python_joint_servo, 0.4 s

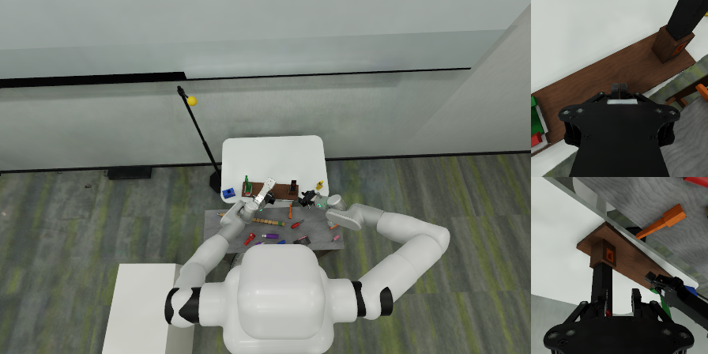R joints 64 56 -104 -101 -105 -18 10, 424 -151 158, 44 43 -79, -67 74 3, 26. L joints -20 12 48 -65 -23 26 1, 477 -6 54, 55 -40 -74, -59 -81 0, 2. Camera 37 14 1368, 38 0 -93, -4 -100 -2
right.servo_j([1.125, 0.984, -1.823, -1.771, -1.834, -0.306, 0.171])
right.gripper.move(0.026)
left.servo_j([-0.346, 0.205, 0.846, -1.131, -0.396, 0.450, 0.020])
left.gripper.move(0.002)

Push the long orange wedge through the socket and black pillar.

right.servo_j([0.976, 0.911, -1.781, -1.948, -1.609, -0.227, 0.679])
left.servo_j([-0.349, 0.204, 0.847, -1.127, -0.394, 0.455, 0.022])
